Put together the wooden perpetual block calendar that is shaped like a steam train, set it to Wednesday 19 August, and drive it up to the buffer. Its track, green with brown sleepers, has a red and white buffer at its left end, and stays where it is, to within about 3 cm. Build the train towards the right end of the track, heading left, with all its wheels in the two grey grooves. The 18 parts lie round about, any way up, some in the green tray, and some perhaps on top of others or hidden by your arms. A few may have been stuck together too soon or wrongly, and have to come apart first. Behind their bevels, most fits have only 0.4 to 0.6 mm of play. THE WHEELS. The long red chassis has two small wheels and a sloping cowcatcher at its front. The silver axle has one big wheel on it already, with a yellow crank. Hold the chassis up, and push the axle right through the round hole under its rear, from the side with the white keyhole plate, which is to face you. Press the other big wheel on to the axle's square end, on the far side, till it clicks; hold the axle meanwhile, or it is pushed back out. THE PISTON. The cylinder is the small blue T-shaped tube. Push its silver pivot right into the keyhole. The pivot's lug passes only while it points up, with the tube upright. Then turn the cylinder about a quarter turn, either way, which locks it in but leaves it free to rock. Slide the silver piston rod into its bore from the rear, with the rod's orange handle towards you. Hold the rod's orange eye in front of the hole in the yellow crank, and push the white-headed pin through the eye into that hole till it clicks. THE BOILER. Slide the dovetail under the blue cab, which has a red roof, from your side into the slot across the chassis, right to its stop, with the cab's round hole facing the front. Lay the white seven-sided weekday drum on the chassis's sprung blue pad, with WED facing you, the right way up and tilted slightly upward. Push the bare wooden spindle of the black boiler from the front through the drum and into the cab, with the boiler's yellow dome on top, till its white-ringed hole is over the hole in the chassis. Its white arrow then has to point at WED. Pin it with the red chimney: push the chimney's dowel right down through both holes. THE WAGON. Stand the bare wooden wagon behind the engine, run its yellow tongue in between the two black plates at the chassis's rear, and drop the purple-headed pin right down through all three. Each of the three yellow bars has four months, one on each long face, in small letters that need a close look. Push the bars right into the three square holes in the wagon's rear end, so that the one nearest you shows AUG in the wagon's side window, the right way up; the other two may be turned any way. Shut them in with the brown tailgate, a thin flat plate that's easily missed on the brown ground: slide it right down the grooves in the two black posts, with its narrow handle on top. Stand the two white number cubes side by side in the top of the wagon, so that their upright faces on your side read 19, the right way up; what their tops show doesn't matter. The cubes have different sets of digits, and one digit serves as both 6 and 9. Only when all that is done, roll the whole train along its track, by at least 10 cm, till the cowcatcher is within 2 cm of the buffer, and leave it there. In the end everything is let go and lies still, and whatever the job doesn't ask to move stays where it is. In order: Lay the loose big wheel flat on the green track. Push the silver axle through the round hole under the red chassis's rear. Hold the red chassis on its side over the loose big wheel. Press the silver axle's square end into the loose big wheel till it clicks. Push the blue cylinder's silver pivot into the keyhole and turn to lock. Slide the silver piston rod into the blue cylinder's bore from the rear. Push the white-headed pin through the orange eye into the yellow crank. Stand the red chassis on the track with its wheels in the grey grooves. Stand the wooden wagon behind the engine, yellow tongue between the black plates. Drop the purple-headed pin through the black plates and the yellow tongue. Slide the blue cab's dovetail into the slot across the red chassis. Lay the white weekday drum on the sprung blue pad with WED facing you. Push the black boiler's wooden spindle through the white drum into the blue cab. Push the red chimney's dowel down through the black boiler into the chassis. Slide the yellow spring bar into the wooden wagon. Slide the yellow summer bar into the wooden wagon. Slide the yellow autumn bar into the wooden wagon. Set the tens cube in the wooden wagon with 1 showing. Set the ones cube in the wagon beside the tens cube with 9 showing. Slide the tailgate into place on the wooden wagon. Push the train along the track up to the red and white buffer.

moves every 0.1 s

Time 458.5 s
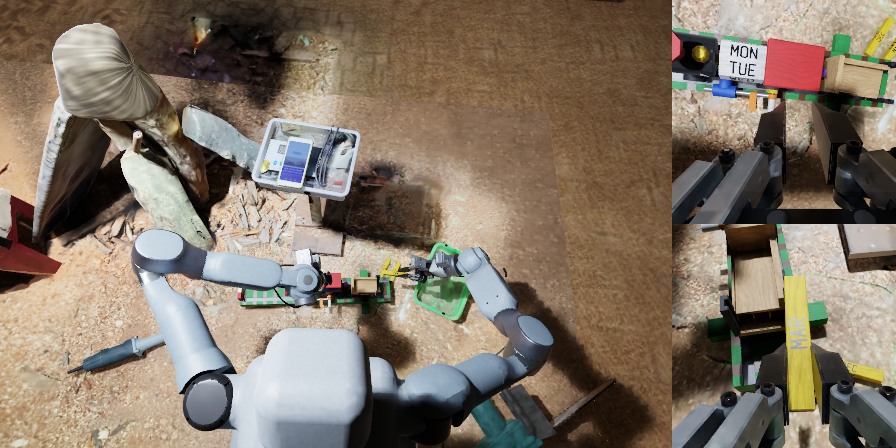C567 R559854346428569506510501600015e619751268 L491817332515595527597481515017e398712316

R501516495500494501490 L523520505499503505500
R499521493500493501490 L529524506499504506500e540525519
R500513497500497501490 L516515505500501504500e521523508
R502510499499499500490 L516517503499501503500
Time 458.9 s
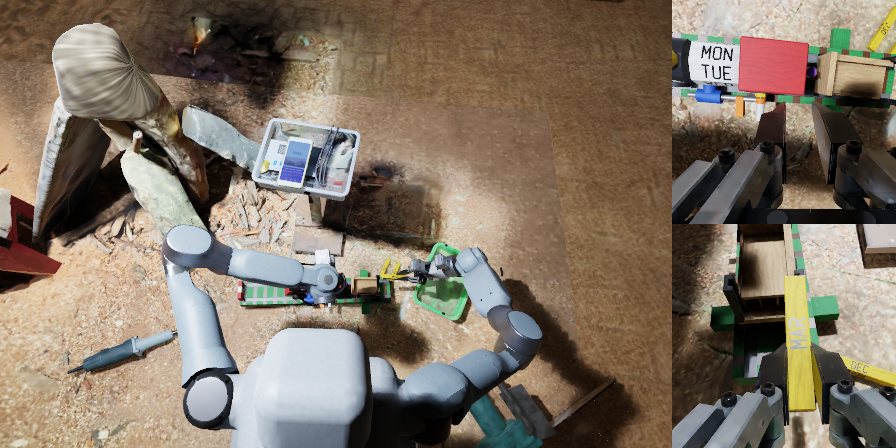C567 R559859344427568502503501600015e615755271 L500825334510596526599487511017e411720322

R501511498499498500490 L519524504499502504500
R499513497500497501490 L523529505499503505500
R500508499 L511520504499502504500
R501509498 L510520505500501504500
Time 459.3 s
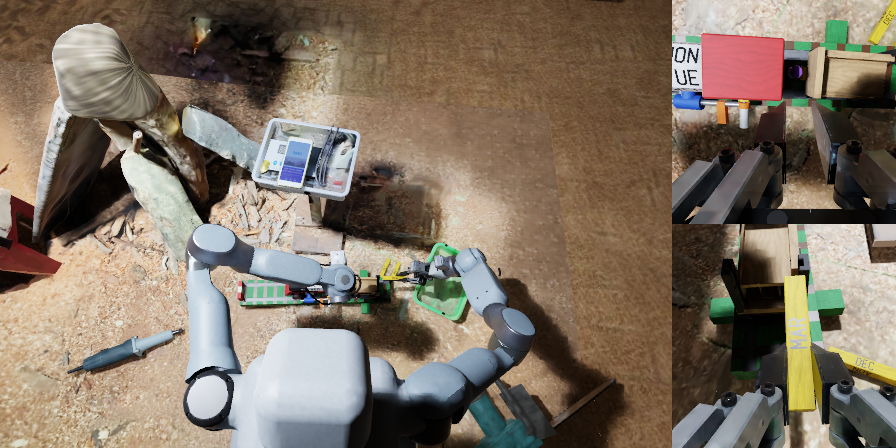C567 R559863344426567500500501600015e613757273 L508833335506597525599492508017e423726325

R500511497500498500490 L513527505500501505500e526521502
R499512496 L516530502499502505500e528525501
R500508497 L510521502499501503500
R500507497499499500490 L508516503
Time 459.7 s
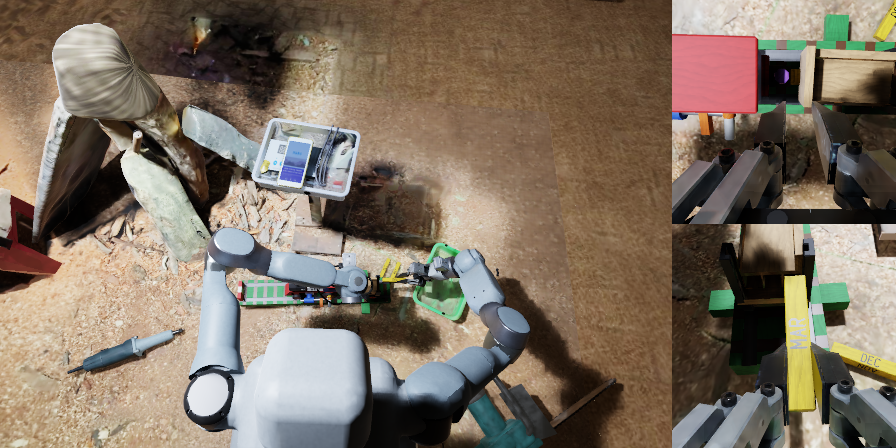C567 R559866343426567499499501600015e611759275 L513842336502597524600497505017e432732325

R499508497 L507517503500501502500
R498507498500498501490 L506517501
R500505499 L505513502500501502500
R501505499 L503511501
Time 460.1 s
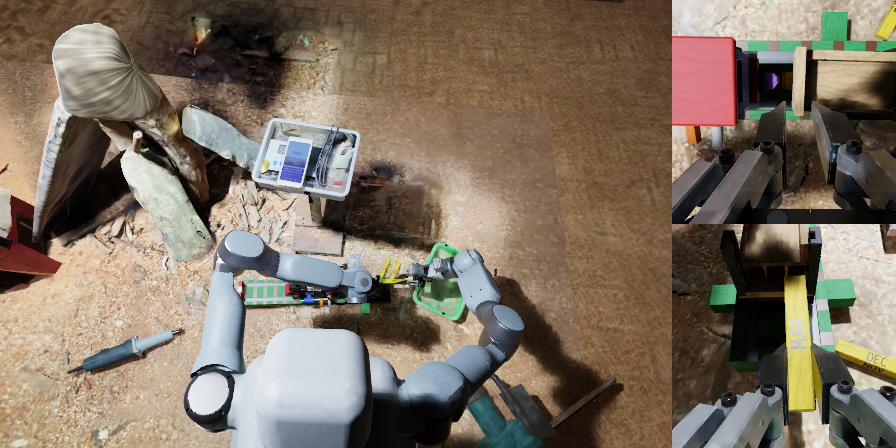C567 R559869343426567497497501600015e609761276 L516847337500597524600499504017e437736325

R500503499 L503509501
R499503498 L502508500
R498503498 L503508501499500501500
R498504498499499500490 L503508500499501502500
